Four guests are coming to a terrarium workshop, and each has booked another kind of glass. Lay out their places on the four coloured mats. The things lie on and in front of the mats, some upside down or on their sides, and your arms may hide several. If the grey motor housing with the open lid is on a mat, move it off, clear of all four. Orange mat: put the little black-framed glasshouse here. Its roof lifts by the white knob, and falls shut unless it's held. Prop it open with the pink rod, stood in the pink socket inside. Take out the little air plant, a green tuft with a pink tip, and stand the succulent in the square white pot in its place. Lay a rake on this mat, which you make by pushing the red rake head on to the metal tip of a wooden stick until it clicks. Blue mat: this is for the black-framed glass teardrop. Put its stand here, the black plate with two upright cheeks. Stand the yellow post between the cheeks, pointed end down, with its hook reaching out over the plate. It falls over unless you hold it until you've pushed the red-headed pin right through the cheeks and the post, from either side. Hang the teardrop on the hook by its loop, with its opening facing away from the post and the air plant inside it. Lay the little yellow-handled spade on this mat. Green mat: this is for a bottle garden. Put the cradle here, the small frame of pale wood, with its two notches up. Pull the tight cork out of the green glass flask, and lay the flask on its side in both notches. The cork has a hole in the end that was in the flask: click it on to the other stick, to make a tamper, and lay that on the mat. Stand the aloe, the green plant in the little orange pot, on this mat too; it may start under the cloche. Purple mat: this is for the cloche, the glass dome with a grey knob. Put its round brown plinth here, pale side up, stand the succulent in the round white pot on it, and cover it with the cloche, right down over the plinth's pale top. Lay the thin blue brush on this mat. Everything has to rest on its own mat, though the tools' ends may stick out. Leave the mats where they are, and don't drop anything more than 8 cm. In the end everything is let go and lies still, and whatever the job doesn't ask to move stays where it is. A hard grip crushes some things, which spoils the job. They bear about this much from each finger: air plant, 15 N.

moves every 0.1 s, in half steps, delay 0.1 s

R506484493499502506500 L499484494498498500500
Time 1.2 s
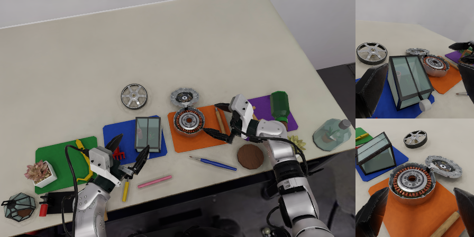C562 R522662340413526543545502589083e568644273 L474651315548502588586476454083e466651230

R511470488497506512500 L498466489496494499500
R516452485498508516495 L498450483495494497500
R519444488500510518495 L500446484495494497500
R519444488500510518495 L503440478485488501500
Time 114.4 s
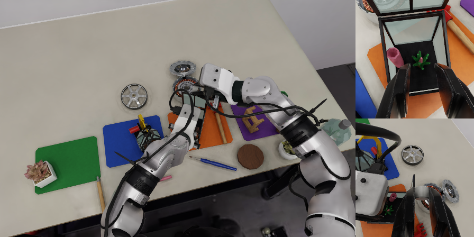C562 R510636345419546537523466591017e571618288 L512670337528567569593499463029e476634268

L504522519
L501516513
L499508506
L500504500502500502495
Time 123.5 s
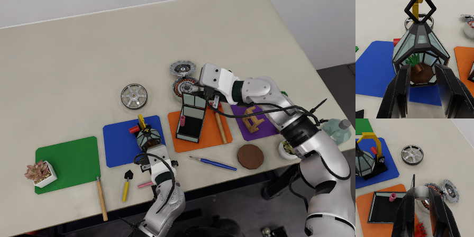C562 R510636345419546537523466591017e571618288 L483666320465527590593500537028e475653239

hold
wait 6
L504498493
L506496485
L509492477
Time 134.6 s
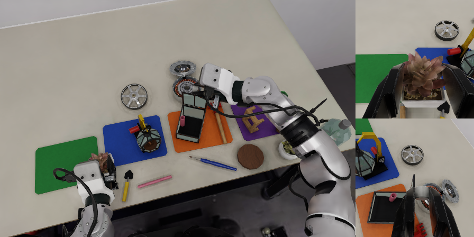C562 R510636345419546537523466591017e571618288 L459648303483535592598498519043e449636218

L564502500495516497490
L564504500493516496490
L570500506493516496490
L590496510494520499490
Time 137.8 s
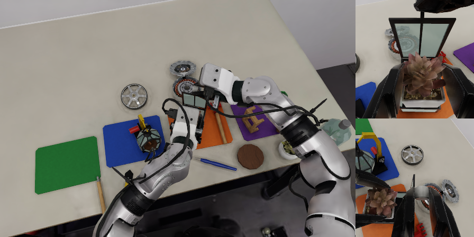C562 R510636346419546537523466591017e571618288 L511650336522536591597499477043e470639261

L516492502
L516492502
L516492502
L514492501
L512494501
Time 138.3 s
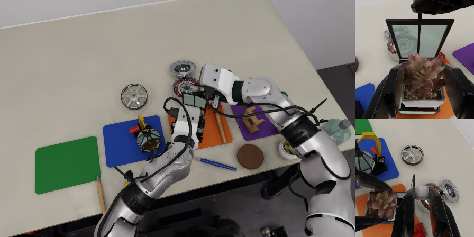C562 R510636346419546537523466591017e571618288 L512649336523535591597499476043e471639261

L506496501
hold
hold
hold
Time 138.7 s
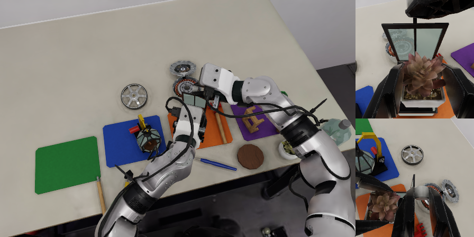C562 R510636346419546537523466591017e571618288 L513649336523535591597500476043e471639261

hold
L497506503504500499490
L497512505509500496490
L497518505507498495490
L499520504
L502518500
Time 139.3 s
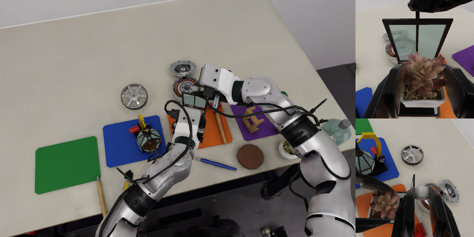C562 R510636346419546537523466591017e571618288 L512651337523531592597499476043e471641260

L500520500
L498522500
L500524500
L500524498
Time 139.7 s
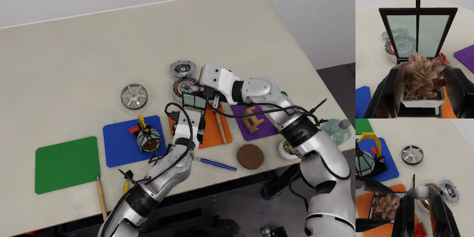C562 R510636346419546537523466591017e571618288 L512654337523531592597499477043e472641260

L500524498
L500524498
L500524498
L500518498
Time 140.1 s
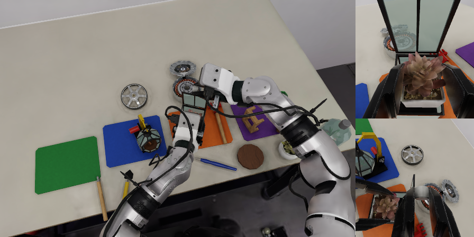C562 R510636346419546537523466591017e571618288 L512658337523531592597499477043e473642259

L500516498
L502516498
L503518497
L501516496
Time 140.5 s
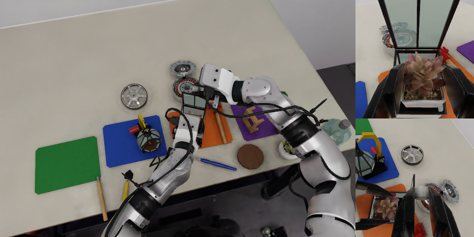C562 R510636346419546537523466591017e571618288 L512660338523530593597499477043e473643258

L501514496
L503514497
L502514498
L501512496
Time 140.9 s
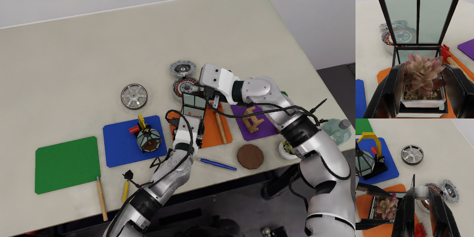C562 R510636346419546537523466591017e571618288 L512662338523530593597499477043e474643258

L501508496
L501506496500502500514
L500504498500502500513
L501506496500502500509
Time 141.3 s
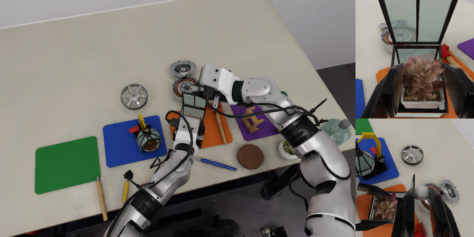C562 R510636346419546537523466591017e571618288 L513661338523529593597499476054e474644258

L501508496
L500506498
hold
hold
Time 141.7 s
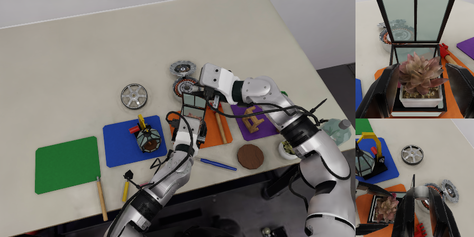C562 R510636346419546537523466591017e571618288 L513662337524530592597499476054e474644258

hold
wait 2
L498492489
L495482478
L495474470
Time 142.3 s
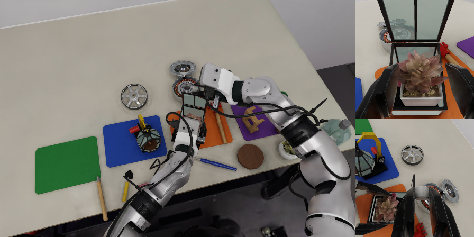C562 R510636346419546537523466591017e571618288 L512662336523530593597500476054e473644257

L499470469
L496468464494506501500
L491466457488512506500
L491476457480520514500
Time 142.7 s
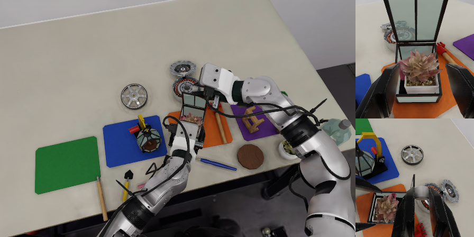C562 R510636346419546537523466591017e571618288 L510657329526535590596502472054e466642255

L494484462476526517500
L492492463473530518500
L487500460471532518500
L486504456471532518500
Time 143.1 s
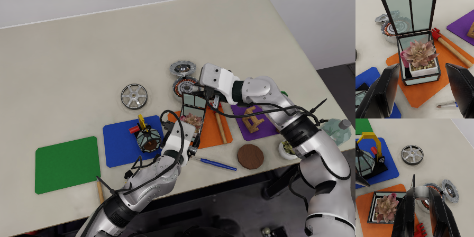C562 R510636346419546537523466591017e571618288 L507655324534549580590508457054e460637256

L484508453471532518500
L484512453471532518500
L482514455472532516500
L483518457472532516500
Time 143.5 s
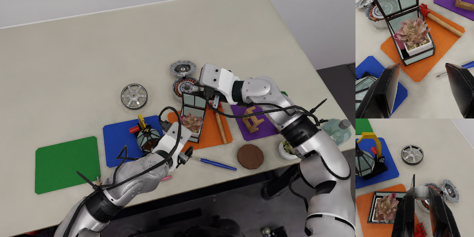C562 R510636346419546537523466591017e571618288 L504657316541565564579510439054e454629258

L481520459472532516500
L480520463473532518496
L475522468474530523500
L476522470474526525500
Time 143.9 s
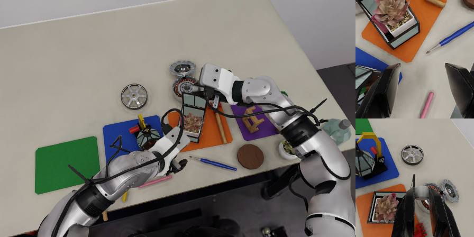C562 R510636346419546537523466591017e571618288 L502660309545578543563506423051e452622260

L475522474473524527500
L475520476475520529500
L476518478476520532500
L478518479475516535500
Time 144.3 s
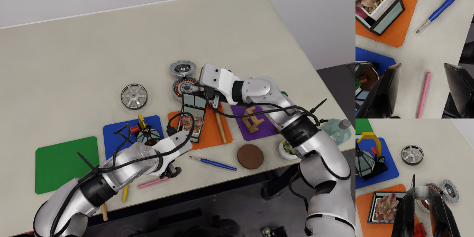C562 R510636346419546537523466591017e571618288 L499663304536590524549504413051e454615264

L479516483477514536500
L482512490484506525500
L481510494486504524500
L483506494486504526500
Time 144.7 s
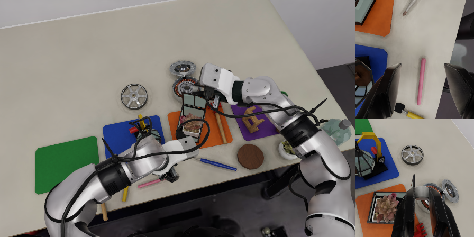C562 R510636346419546537523466591017e571618288 L497666301520597510539501408051e460610270

L486502497488504524500
L481506496488504526500
L483506494487504528500
L484504496488504524500
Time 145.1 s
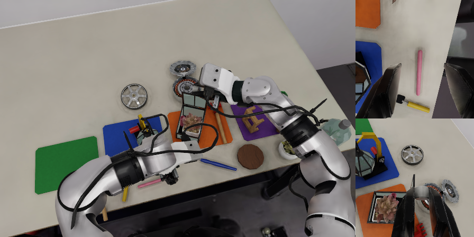C562 R510636346419546537523466591017e571618288 L496667299507600502533500406051e464608273

L485500501494500515500
L488498506499496506500e505484503
L494496507
L499496506
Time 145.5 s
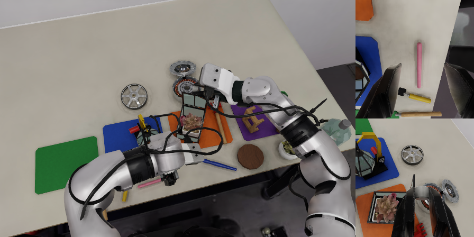C562 R510636346419546537523466591017e571618288 L495668298500600499532499405051e468606274

L499496506
L498492508
L501492506
L501494504
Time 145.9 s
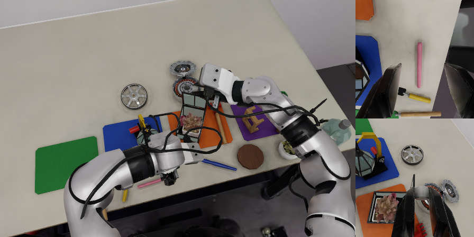C562 R510636346419546537523466591017e571618288 L495667299501600499533499405051e468605274

hold
hold
hold
hold
L500524500500502500473
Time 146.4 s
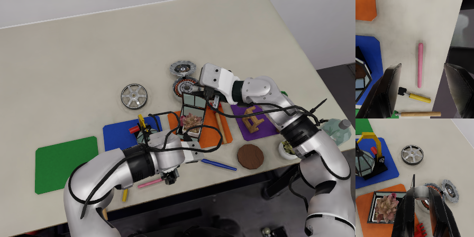C562 R510636346419546537523466591017e571618288 L495667299501600499533499406051e468606274

L498546500500502502473
L498558500500502502485
L497556503
L497544505
